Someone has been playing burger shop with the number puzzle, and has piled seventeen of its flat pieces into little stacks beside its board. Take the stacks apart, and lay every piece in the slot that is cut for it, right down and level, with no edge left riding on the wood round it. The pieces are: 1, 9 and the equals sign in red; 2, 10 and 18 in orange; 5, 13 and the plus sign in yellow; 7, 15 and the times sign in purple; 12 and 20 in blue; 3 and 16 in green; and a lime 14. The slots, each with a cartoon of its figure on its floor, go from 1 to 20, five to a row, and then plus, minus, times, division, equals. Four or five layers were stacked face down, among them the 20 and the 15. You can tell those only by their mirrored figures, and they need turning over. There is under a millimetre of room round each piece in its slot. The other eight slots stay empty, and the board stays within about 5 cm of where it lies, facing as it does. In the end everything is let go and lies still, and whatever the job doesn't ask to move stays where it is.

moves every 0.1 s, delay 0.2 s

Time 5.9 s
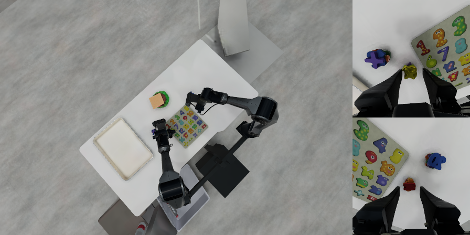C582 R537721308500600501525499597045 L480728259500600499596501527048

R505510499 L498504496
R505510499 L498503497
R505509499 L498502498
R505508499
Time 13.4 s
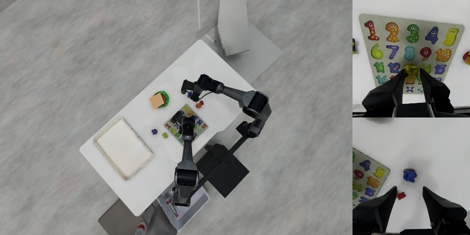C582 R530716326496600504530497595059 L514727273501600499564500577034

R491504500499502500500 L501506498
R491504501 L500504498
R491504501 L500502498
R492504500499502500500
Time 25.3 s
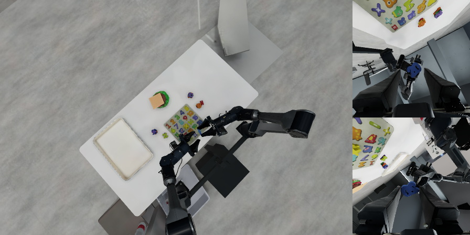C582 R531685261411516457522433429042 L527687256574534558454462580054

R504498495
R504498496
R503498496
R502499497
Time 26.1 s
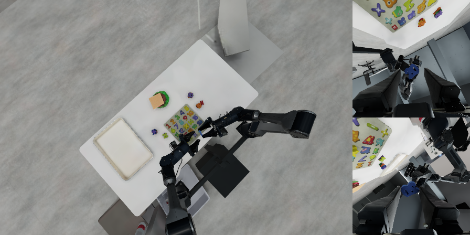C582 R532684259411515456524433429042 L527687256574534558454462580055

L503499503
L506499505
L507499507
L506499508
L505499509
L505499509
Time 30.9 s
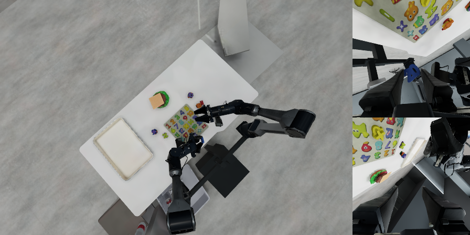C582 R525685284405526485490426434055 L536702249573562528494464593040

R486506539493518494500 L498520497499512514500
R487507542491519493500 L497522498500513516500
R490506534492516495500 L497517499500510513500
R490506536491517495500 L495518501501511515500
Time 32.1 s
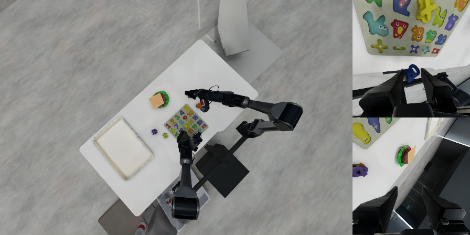C582 R517691321416545531447418478055 L532720247538592504552475582040

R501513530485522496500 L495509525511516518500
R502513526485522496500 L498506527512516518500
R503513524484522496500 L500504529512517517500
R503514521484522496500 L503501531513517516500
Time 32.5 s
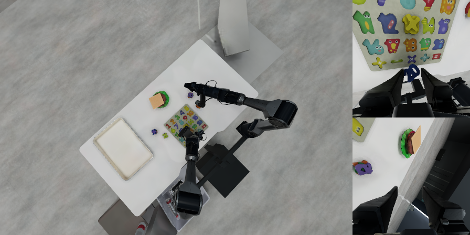C582 R517694331427554542442419504055 L531724253520598508570480568040

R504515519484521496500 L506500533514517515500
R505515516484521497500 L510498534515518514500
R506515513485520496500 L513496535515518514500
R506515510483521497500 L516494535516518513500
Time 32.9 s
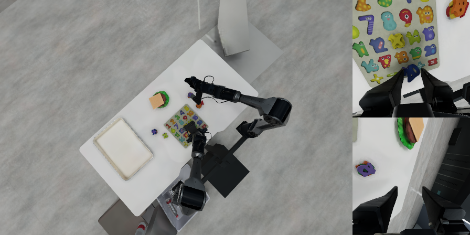C582 R518698338440564548443424531055 L531725261506598517585486551040

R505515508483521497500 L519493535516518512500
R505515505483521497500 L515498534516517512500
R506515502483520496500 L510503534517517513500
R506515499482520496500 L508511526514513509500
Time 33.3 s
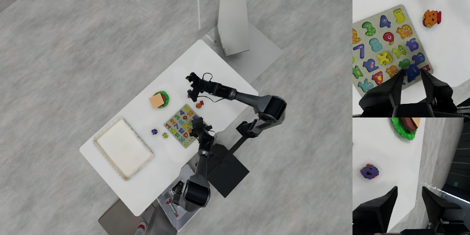C582 R520702341453574549451433555055 L536724271497595532595492532040

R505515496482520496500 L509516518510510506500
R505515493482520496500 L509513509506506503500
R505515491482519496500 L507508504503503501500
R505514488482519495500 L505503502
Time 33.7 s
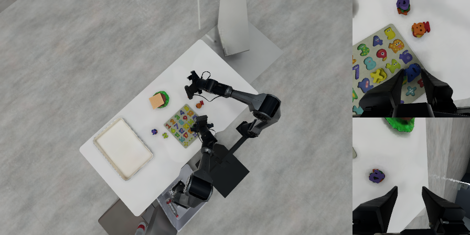C582 R522707342466584543464446576055 L537728278492589545598499519040

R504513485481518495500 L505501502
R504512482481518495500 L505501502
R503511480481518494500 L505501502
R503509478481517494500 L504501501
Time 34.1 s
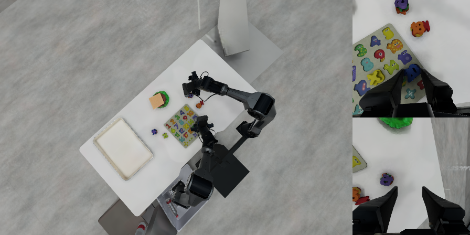C582 R524711338478592533480463591055 L538729279492588546598499518040

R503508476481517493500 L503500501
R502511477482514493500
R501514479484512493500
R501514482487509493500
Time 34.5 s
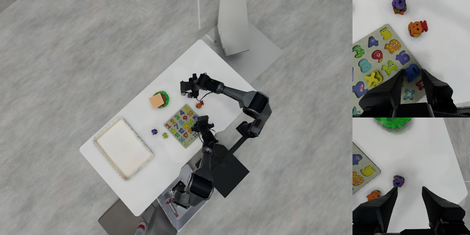C582 R524713333488598517497482598055 L539729279493588547599499517040

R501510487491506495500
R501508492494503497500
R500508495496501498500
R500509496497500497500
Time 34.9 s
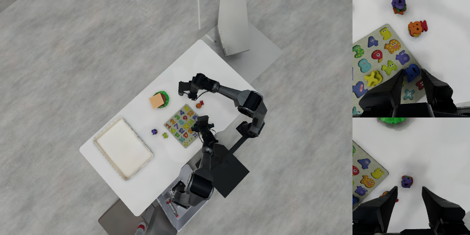C582 R524717328494600506507494600055 L539729279493588547599499517040

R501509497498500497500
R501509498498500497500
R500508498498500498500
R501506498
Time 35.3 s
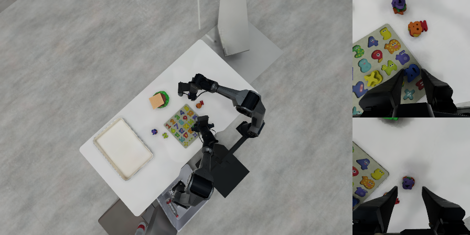C582 R524720328496600504507496600055 L539729279493588547599499517040

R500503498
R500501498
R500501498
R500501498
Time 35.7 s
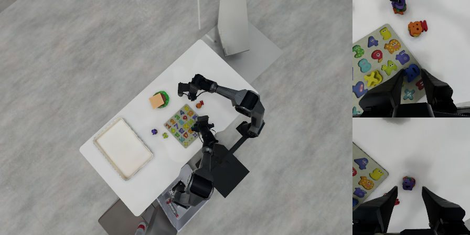C582 R524721328497600503507497600055 L539729279493588547599499517040

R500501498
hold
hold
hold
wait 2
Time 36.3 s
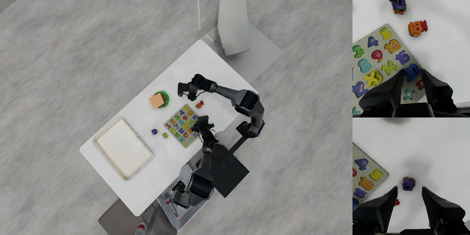C582 R524722327497600503507497600055 L539729279493588547599499517040

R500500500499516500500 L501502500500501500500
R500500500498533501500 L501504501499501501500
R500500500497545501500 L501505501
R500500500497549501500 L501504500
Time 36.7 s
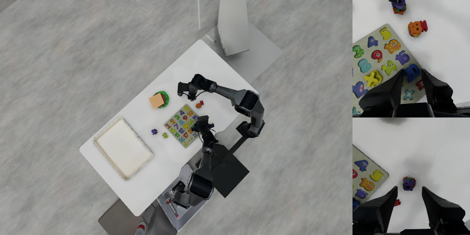C582 R524722327497600503516498599055 L539729279493588547599499517040

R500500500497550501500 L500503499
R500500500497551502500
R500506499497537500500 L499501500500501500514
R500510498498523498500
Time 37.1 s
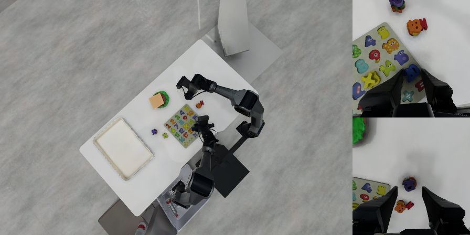C582 R524722328498600502565500576055 L539731279493588546599499516040

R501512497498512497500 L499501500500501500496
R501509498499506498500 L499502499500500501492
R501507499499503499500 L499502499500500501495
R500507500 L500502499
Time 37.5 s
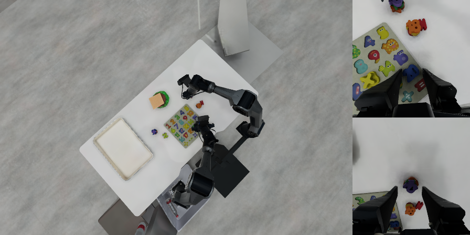C582 R524725327500600500583500555055 L540731279493588546599499516046

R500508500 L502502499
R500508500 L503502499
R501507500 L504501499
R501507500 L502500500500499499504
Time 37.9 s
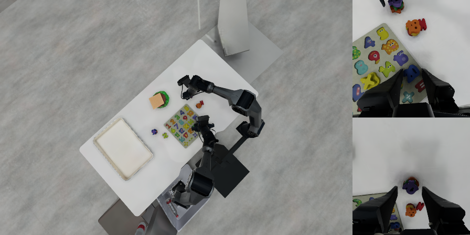C582 R524726326501600499584500554055 L540731279493588547599500515043

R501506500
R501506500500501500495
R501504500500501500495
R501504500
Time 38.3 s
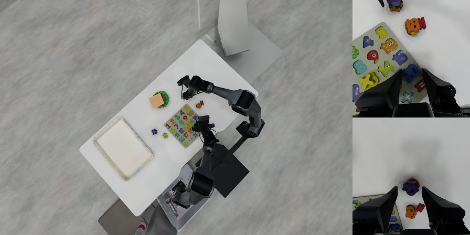C582 R524727327501600499584500554054 L540731279493588546599500514046

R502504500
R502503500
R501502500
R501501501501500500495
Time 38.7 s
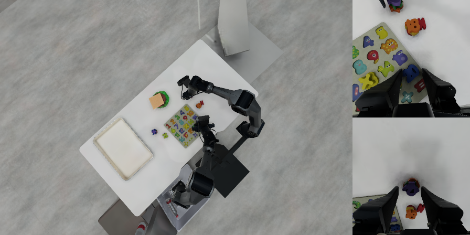C582 R524728326501600499584500554051 L540731279493588547599500515046

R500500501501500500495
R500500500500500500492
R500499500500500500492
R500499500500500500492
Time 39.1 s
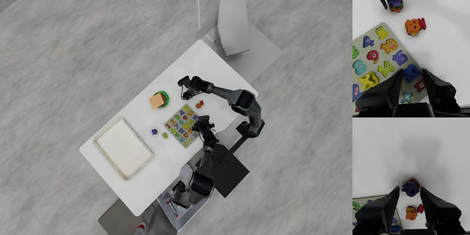C582 R524729326501600499584500553045 L540731279493588547599500515046

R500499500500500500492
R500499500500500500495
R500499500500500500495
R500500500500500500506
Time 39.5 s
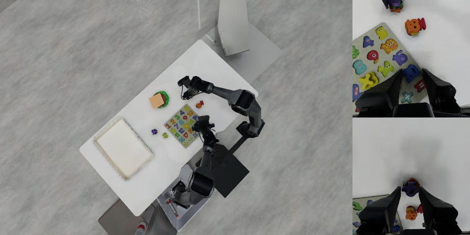C582 R524729326501600499585500553040 L540731279493588547599500515046

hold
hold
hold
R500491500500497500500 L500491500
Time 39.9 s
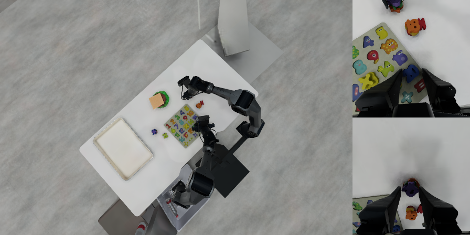C582 R524729326501600499585500553040 L540731279493588547599500515046

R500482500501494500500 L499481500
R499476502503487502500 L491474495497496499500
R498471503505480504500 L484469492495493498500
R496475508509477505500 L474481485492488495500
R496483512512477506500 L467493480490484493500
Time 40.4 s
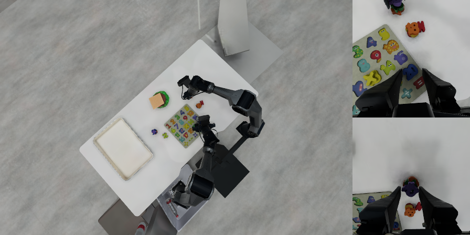C582 R524725326500600500580500559040 L540727279494589545598498518046

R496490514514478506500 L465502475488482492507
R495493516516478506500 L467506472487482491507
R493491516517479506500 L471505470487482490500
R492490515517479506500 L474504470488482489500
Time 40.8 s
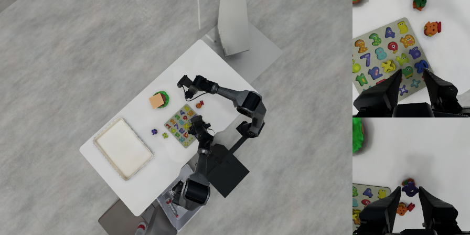C582 R524721329493599509564497577040 L531724273493594534593493537051

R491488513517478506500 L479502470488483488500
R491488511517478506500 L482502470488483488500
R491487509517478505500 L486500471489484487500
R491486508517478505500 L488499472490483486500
